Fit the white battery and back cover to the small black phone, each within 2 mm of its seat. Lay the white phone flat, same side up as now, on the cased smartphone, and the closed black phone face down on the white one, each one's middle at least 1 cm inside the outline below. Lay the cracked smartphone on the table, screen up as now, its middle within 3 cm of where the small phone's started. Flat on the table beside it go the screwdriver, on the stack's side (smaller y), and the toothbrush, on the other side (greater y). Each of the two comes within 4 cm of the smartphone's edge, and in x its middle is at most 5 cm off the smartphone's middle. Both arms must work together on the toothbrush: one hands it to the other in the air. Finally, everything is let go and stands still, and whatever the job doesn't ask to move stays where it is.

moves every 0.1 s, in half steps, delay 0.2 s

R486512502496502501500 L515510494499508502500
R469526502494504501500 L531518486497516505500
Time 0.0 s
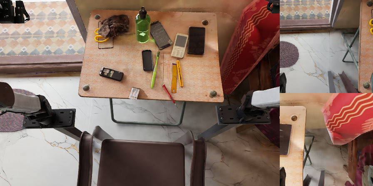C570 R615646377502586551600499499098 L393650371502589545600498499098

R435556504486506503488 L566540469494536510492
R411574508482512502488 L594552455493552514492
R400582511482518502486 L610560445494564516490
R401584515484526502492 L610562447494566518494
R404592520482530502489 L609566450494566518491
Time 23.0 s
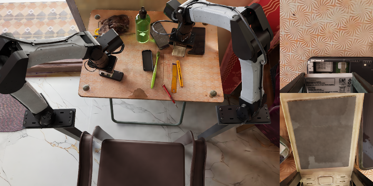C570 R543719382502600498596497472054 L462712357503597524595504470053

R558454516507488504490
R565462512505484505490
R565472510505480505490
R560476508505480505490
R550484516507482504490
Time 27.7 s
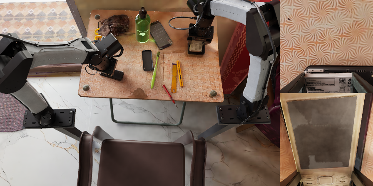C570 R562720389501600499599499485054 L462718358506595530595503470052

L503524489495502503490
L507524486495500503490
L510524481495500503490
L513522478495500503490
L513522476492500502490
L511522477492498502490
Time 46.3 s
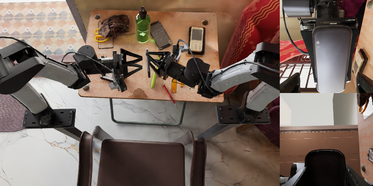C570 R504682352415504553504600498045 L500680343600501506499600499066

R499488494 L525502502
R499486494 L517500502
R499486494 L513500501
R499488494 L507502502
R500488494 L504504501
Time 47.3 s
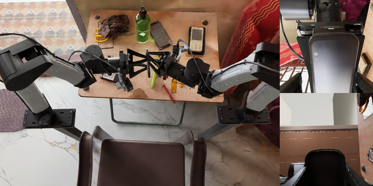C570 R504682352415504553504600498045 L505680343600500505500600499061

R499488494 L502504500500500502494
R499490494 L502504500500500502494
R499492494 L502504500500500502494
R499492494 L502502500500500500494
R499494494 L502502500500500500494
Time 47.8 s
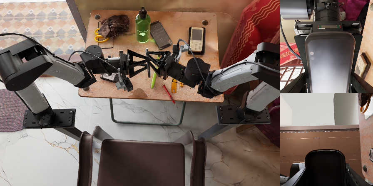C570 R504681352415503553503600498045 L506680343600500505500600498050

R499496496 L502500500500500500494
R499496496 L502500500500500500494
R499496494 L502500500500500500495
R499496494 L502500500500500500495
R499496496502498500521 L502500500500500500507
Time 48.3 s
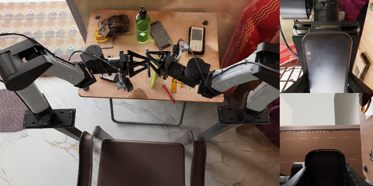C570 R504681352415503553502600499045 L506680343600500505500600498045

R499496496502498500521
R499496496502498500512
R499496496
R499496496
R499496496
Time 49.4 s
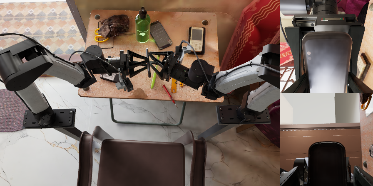C570 R508680348414502551502600499065 L505681343600501505499600498045

R533518477522478465500 L447502495485486520500
R521534478532468448500 L444522500473478534500
R512550481540458430500 L444548506463470549500
R502564477543448419500 L440570507455464559500
R497566472546442414500 L438586508449460567500
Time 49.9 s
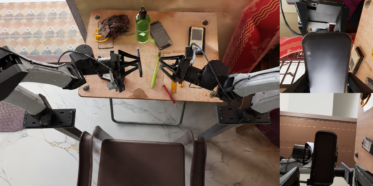C570 R516678343410507542513598512065 L497677342599507512493600493045

R498566469548438412500 L437586506447460569500
R506570466547438410500 L433582505447458569500
R512570468547438410500 L426582502446456572500
R519570470548438412500 L419580498445456574500
R524576473547440410500 L414576495445454574500
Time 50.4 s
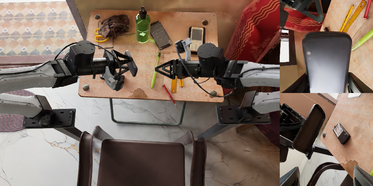C570 R515683339411540519544575549065 L488685345586544527468587463045

R529576474549440409500 L407576493443452576500
R531568476549440409500 L402582488442452579500
R533562483552442411500 L397580483440450579500
R537558491553444410500 L392572480438450580500
R539546498539462432500 L395564477441450577500
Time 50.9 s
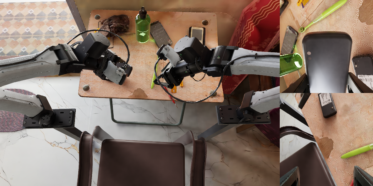C570 R515690334434575507545531584065 L478694347552581527454553429045

R539534507524480455500 L396558479445452574500
R534522514512494474500 L412554477454462561500
R520512514508498483500 L429548479463472549500
R509508512506500490500 L452544481475482531500
R507506511502502493500 L472542488484490518500
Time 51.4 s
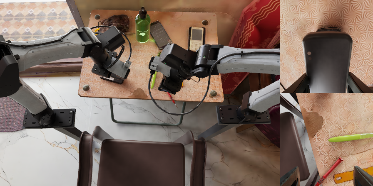C570 R519696332457590511531503595065 L467705347511599507464511407045

R504506509502502493500 L481526490490494511500
R504506509500502494500 L482516492492496508500
R504504509500502494500 L481508490494498508500
R504504509500504494500 L479506489494498508500
R502504510500504494500 L479506489494500508500
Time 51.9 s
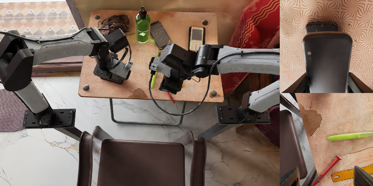C570 R519696332458590512530501595065 L466711347503600502469503405045

R502504510500504494500 L479506489493500506500
R502504510501504496500 L479506489491500506500
R502504510501504496500 L479506489491500506500
R502504510501504496500 L478506487492500508500
R501504510501504496500 L480506486492500508500
R502504510501504496500 L480506486492500508500
R500504508 L480506486492500508500
R500504508 L480504486491500506500
R500504508 L480504486491500506500
R500504508 L480504486493500506500
R500504508 L480504486493500506500
R501504506 L480504486493500506500
R501502504 L480504486493500506500
L480504486493500506500
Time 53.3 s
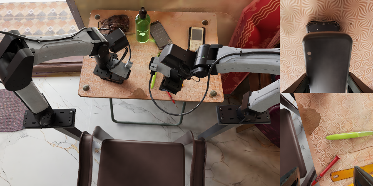C570 R519697332460591512530501595065 L465711347502600502470503405045

L482504486493500506500
L487502489495502503500
L494500493
L497500495
L497498495
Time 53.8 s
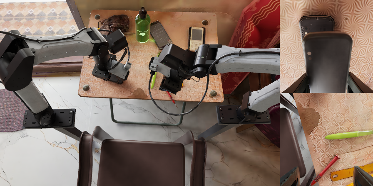C570 R519697333460591512530500595065 L464712346500600500470500405045

L497498495
L499498496
L499498496
L501500498
L502502500
L507510502
L512516505
L517520508
L519520510
L521516511
L522512513501500496500
L522512513
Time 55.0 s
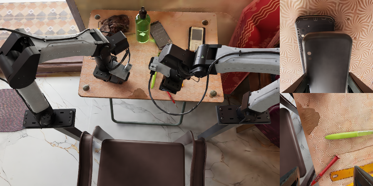C570 R519697333461591512530500595065 L463715346498600499470498405045

L521512511
L521510511500502494500
L519504512502502493500
L519502510502502493500
L517500510
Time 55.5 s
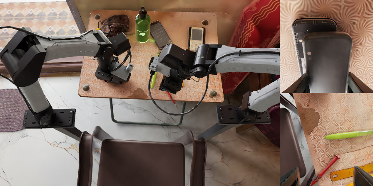C570 R519697333461591512530500595065 L464718347497600498470497405045

L515500509
L514500507
L514500507
L512500507
L514500505
L514500507
L512500505
L512500505
L512500507
L514500505
L512500505
L512500505
L512500505
L512500505
L512500505
L512500505
L509500504
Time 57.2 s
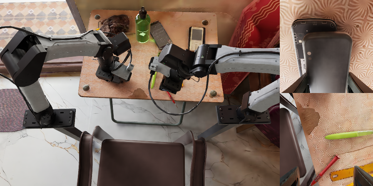C570 R519697333461591512531500595065 L465718348498600499470499405045

L507498504
L507496502
L507496502
L507496502
L505496503
L505496503
L505496503
L505496503
L505496503
L505498503
L502498501
hold
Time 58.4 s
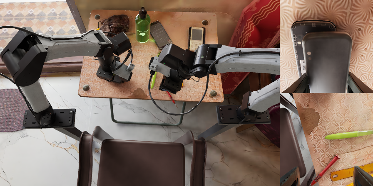C570 R519697333461591512531500595065 L466718348500600499470499405045

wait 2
L502500501
L502502501
L502506501
L502510501
L502512501
L500514502
L498516499
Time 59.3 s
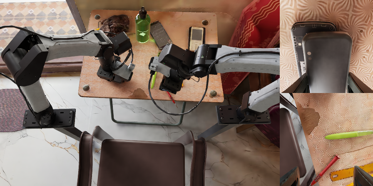C570 R519697333461591512531500595065 L467719348500600499470499405045

L493520498
L490522494
L486526493
L483530490
L483534490
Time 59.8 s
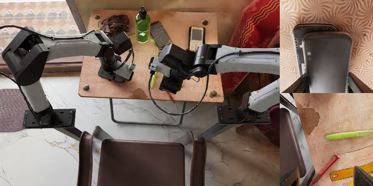C570 R519697333461591512531500595065 L468719349501600500469500405045

L481538488497498505500
L500500500500500500500
hold
hold
hold
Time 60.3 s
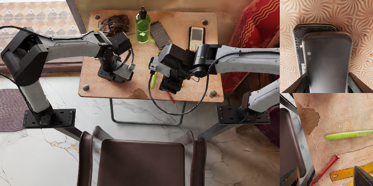C570 R519697333461591512531500595065 L468719349503600501469501405045

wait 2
L500498500
L500496502501500498500
L502492501
L505490505
L506488507
L509488510
L507492511500500502500
L506496509
L504500507
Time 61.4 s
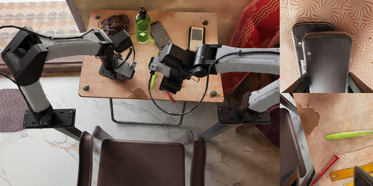C570 R519697333461591512531500595065 L470718351504600502469503405045

L499502504500502506500
L494502501500502506500
L492502500500500506500
L491502498
L491500498
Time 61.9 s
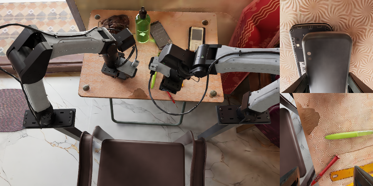C570 R519697333461591512531500595065 L472718352504600501469502405045

L491500498
L491500498
L492500500
L491500498
L491500498
L491500498
L492498500
L492500500
L491500498
L491500498
L491500498
L491500498
L491500498
L491500498
L493500498
L493500498
L496498499
hold
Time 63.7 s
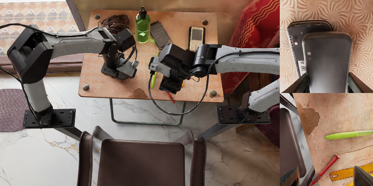C570 R519697333461591512531500595065 L471719352502600502469502405045

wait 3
L500496498
L500492498
L500482498
L500474498
L502464500
L502458501
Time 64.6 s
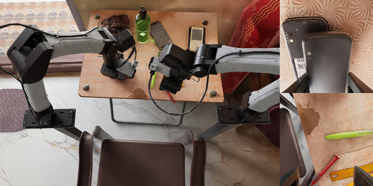C570 R519697333461591512531500595065 L470718351500600500469500405045

L507460504
L510464508503498495500
L514474513503494495500
L516482514503492495500
L516492514501490496500
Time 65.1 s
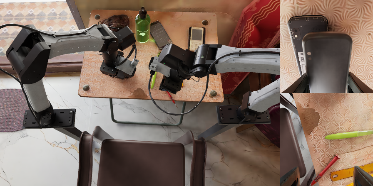C570 R519697333461591512531500595065 L470715352500600500469500405045

L514500515501490498500
L514510513500492498500
L511514512500492500500
L513516511
L516516514
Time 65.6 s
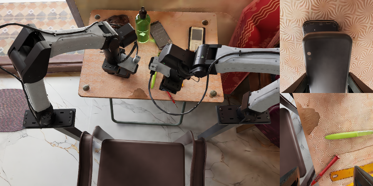C570 R519697333461591512531500595065 L472714354501600501472501404045

L516514514
L516514514503498495500
L516510513503498495500
L516508513503498495500
L513506511
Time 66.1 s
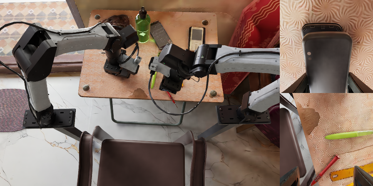C570 R519697333461591512531500595065 L473717354500600500473500404045

L513504509
L511502510
L511502510
L511502510
L510502508
L510502508
L510502508
L510502508
L510502508
L508502508
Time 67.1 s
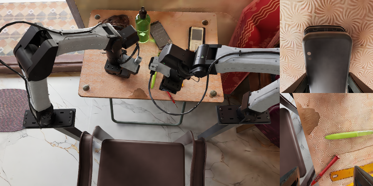C570 R519697333461591512531500595065 L474717355500600501473501404045

L506500507
L503500503
hold
hold
hold
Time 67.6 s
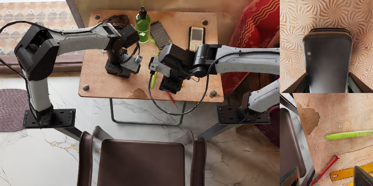C570 R519697333461591512531500595065 L475718356501600502474502404045

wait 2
L502502500
L500504498
L500506498498500500500
L497508497497500503500
L497512497
L497512497
L497508497497500503500
L497508497
L497510497497500503500
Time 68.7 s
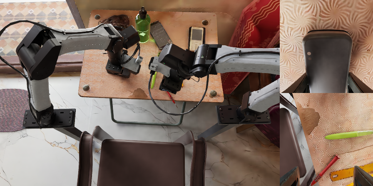C570 R519697333461591512531500595065 L474719356500600501474501403045

L495512495
L495514495495500505500
L495512495495500505500
L495512495
L495508495
